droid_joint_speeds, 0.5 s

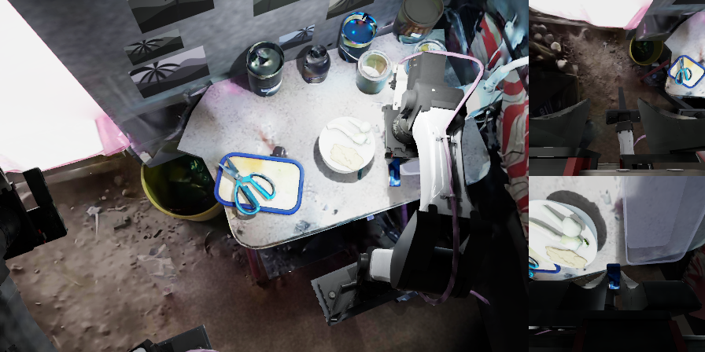R joints -31 86 64 -63 0 -7, 202 -353 100, 9 -4 -100, -40 -92 0, 22. L joints 11 85 111 -87 5 11, 273 276 311, 49 0 -87, -1 -100 -1, 87. Camera 48 -14 1051, 22 -9 -97, -37 -93 0

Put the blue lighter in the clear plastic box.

[-0.13, 0.38, 0.36, 0.01, -0.02, -0.14, 1.00, 0.00, 0.00, 0.00, 0.00, 0.00, 0.00, 0.00]
